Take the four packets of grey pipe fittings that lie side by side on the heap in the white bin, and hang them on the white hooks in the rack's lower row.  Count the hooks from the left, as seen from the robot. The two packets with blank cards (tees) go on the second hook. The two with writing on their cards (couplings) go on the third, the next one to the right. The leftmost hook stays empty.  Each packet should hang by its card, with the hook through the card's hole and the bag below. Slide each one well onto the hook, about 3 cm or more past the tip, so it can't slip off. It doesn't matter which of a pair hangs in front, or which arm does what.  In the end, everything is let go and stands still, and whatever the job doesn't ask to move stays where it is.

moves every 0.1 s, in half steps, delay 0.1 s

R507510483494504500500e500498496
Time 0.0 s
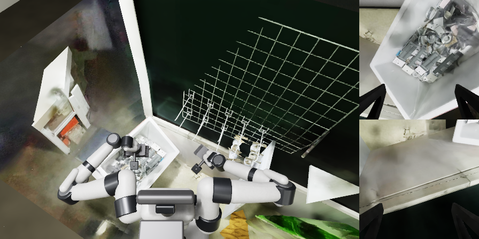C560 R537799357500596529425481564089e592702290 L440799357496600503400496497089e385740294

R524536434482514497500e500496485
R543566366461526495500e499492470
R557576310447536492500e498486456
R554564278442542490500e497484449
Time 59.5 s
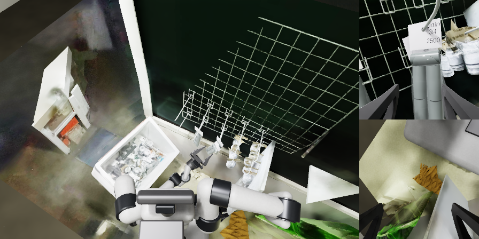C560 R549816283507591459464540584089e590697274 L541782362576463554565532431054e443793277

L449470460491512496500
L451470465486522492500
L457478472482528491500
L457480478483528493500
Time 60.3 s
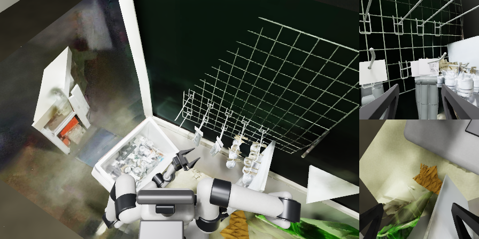C560 R549816283507591459464540584089e590697274 L524770352584461538545509411054e420786275

L484490491494512498500
L493496495497506501500
L499496497
hold
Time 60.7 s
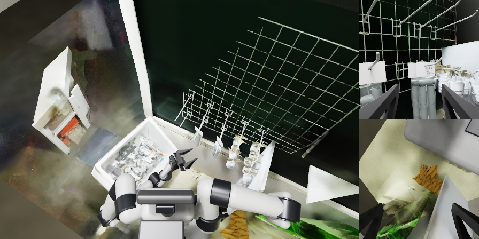C560 R549816283507591459464540584089e590697274 L521768351585461534539506408054e415783276

hold
hold
hold
hold
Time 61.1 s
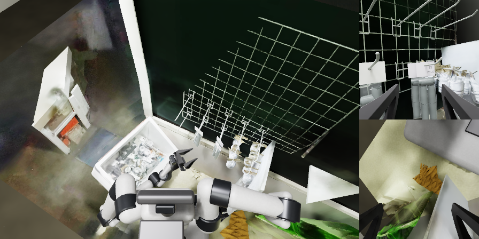C560 R549816283507591459464540584089e590697274 L521768351586461534539506408054e415783276

hold
hold
hold
hold
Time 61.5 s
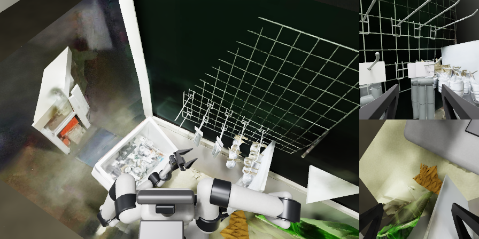C560 R549816283507591459464540584089e590697274 L521768351586462534539506408054e415783276

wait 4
L497520512500498506500e500500500
L487578542496490522500e500502504
L462652584490478546500e500502511
L422720619483466564500e498502514
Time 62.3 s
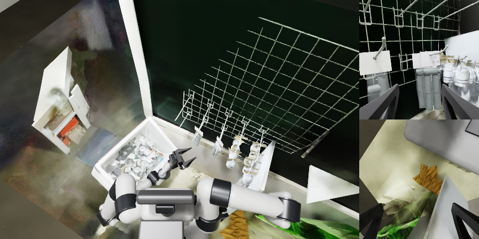C560 R549816283507591459464540584089e590697274 L518784359589478540543510410054e415783278

L361746642479454574500e498502521
L295756646475446578500e499502523
L362646585486466546500e501502513
L335630567484462545500e501502513
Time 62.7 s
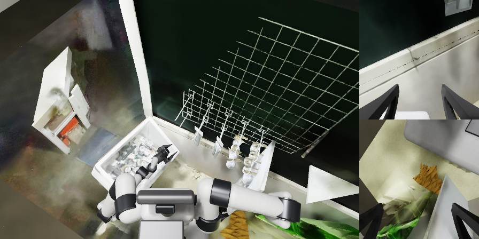C560 R549816283507591459464540584089e590697274 L483831386570528565561524424054e414783281

L267656566477450558500e502502516
L299624549480458544500e497500512
L318588519483464536500e497498512
L311584504481460536500e504502512
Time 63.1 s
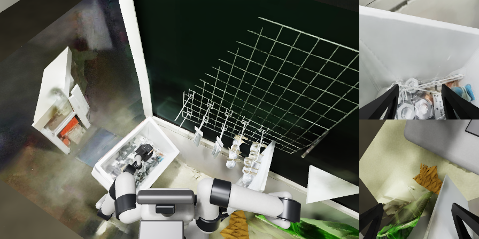C560 R549816283507591459464540584089e590697274 L448853395540553574570535437054e413783284

L269590489479454541500e500500511
L358548484488472525500e498498506
L464514494497492507500e503500503
L497504501
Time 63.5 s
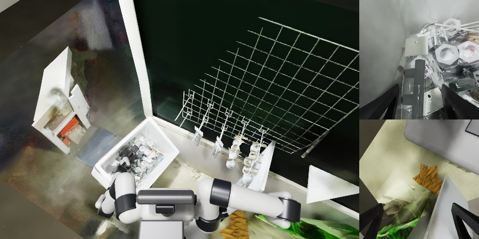C560 R549816283507591459464540584089e590697274 L415865393512567574574543449054e413783285

hold
hold
L501504498
L501504498
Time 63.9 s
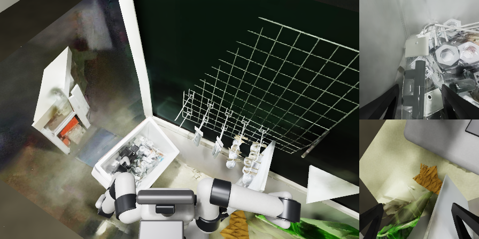C560 R549816283507591459464540584089e590697274 L415865393512567574574543449054e413783285

hold
hold
hold
hold
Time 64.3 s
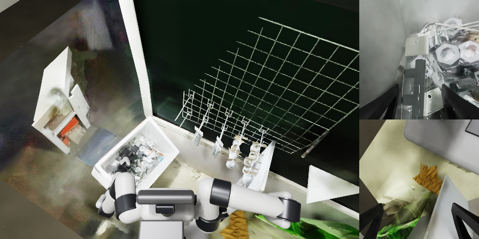C560 R549816283507591459464540584089e590697274 L415865393511566574575544450054e413783285

L498504499
L495506502
L494506504
L496502509
L496502509
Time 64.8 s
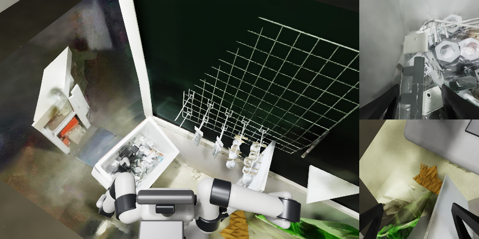C560 R549816283507591459464540584089e590697274 L414867393511567574574544449054e414783286

L495504507
L493504506
L493504508
L492504510
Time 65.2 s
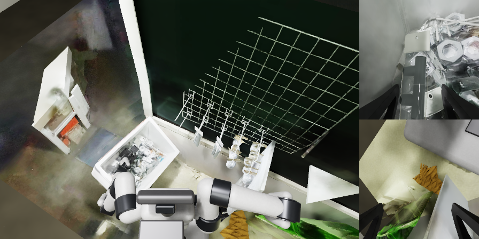C560 R549816283507591459464540584089e590697274 L413868394511566574574544450054e415783288

L493504508
L494504509
L495504507
L495504507
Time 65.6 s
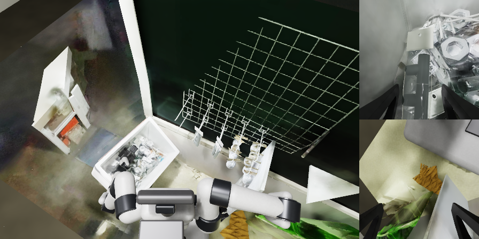C560 R549816283507591459464540584089e590697274 L411870395510566574575544450054e416783291

L495504507
L497506507
L499506508
L500506506
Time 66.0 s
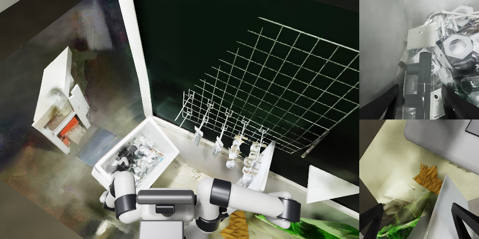C560 R549816283507591459464540584089e590697274 L410871396510566574574544450054e417783293

L500506506
L500506506
L499506508
L499506508
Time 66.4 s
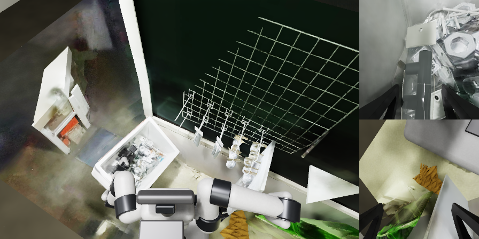C560 R549816283507591459464540584089e590697274 L410873396510566574574544450054e419783296

L499506508
L499506508
L501506509
L501506509
